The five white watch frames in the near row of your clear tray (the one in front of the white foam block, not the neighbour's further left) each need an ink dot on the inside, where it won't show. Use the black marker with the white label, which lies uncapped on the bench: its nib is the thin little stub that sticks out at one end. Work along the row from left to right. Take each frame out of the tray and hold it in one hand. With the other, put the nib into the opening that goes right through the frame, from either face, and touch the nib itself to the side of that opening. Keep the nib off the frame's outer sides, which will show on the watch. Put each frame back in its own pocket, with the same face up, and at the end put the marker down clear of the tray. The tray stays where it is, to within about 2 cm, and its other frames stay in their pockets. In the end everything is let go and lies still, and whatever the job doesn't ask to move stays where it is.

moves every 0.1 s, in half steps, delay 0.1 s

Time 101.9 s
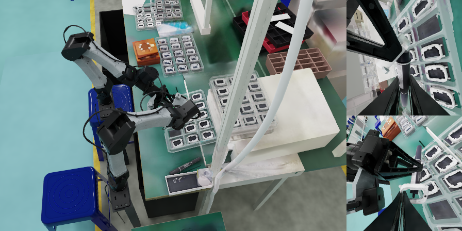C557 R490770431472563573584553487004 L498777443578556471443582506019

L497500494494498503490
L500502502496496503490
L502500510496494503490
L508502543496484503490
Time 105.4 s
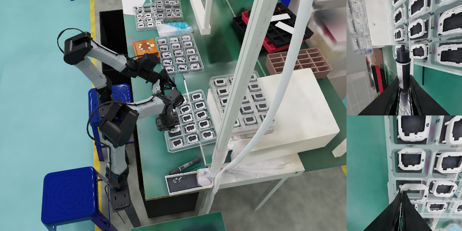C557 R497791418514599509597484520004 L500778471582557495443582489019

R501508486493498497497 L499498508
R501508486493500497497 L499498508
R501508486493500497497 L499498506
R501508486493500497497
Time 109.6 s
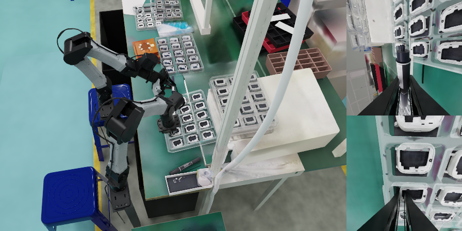C557 R498796418516599505596484521012 L499778472582557497443581487019

R502446477515500493500
R489480439507498505500
R478506400497494515504
R474510387493488518500
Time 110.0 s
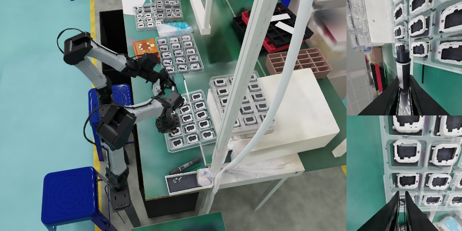C557 R498791410517598508596482520013 L499778472582557497443581487019

R474522413491486518500
R478536443491486518500
R489532475496488513500
R497524496501492508500
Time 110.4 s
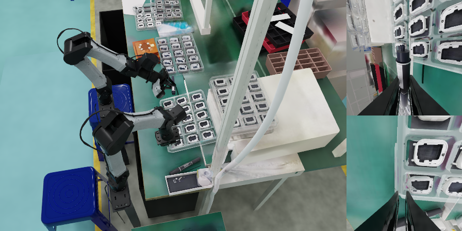C557 R496795399509600503596491526015 L499778472582557497443581487019

R510504508504496499500
R513490514503496495500
R515486516503496493500
R519482517504498491500
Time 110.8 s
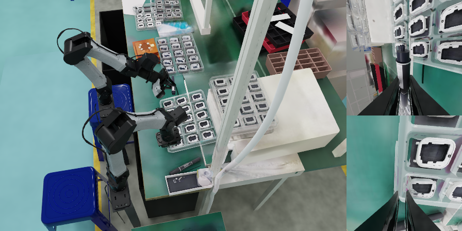C557 R497796400510599504596490527015 L499778472582557497443581487019

R519482517504498491500
R517482515503498493500
R515484514503498495500
R512484512
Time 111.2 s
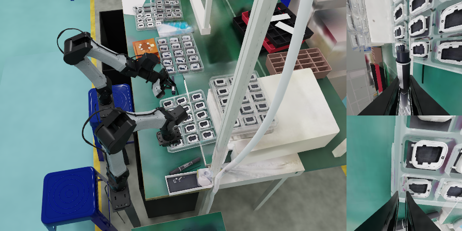C557 R498795401512599505595487528015 L499778472582557497443581487019

R508488509
R508490509
R508490509
R508490509
R508490509
R508490509
R505492507
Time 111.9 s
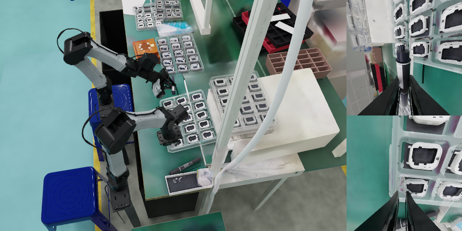C557 R499794401513599505595486528015 L499778472582557497443581487019

R501496504
hold
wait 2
R500498502
R502498502500500498500
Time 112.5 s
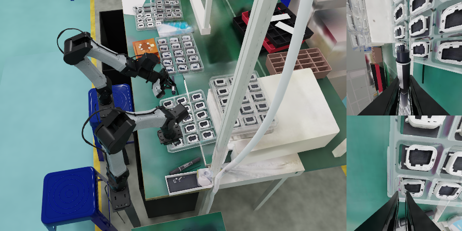C557 R499793402514599506595485528015 L499778472582557497443581487019

R507504503
R507508503
R506514501
R504516499498502500500
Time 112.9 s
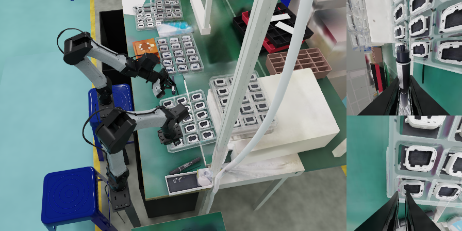C557 R500794403514599506595485529015 L499778472582557497443581487019

R502520498496502503500
R499520496494502503500
R499516496
R502512498498502500500
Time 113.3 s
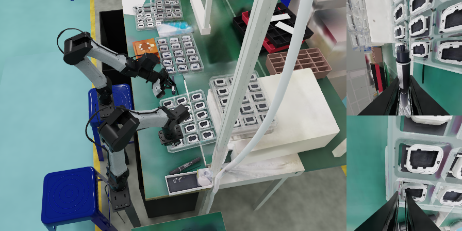C557 R500797402512599504595487529015 L499778472582557497443581487019

R502510500
R500508498
R502504498
R502504500
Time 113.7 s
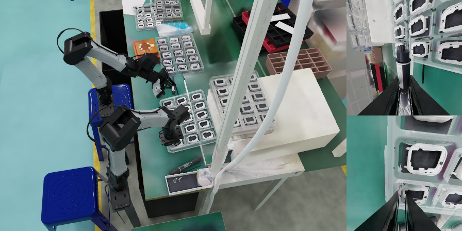C557 R500798402512599503595488529015 L499778472582557497443581487019

R502504500
hold
hold
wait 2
R499502496
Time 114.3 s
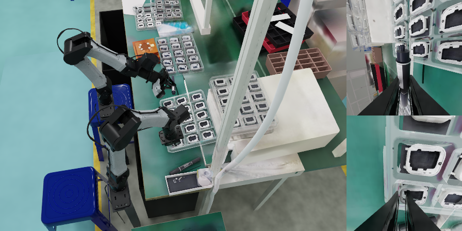C557 R500798402512599503595487529015 L499778472582557497443581487019

R497502496
R497502496
R497502496
R497502496
R497502496
R497502496
R497502496
R497502496
R497502496
R497502496
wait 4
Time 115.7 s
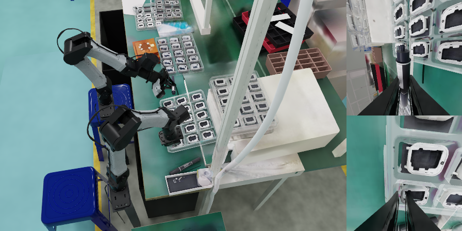C557 R500798402512599503595488529015 L499778472582557497443581487019

hold
R500498500500500500485
R500498500500500500485
hold
hold
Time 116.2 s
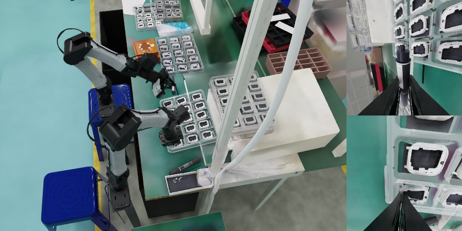C557 R500798402512599503595488528004 L499778472582557497443581487019

hold
R507476505507500495497
R512454510512500488497
R515430516519498480497
R517416517522498478497
R507430519529510491497
R498448523535518504497
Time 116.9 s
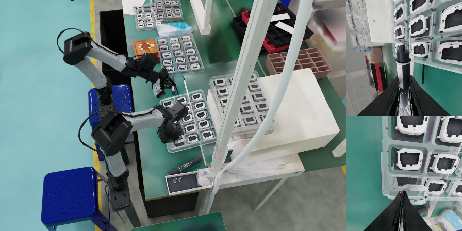C557 R502788404522597513593475526004 L499778472582557497443581487019

R483464540545528524497
R470468556555534537497
R456458573566540553497
R449444580575544564497
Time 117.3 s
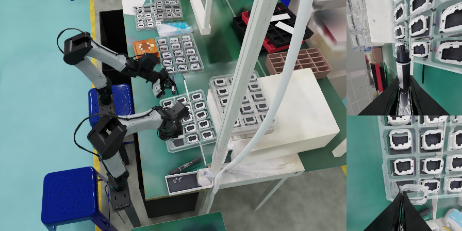C557 R500785409513594530599485505004 L499778472582557497443581487019

R444428581577544576498
R442414582576542582497
R442408571570536583498
R446402563563528580498
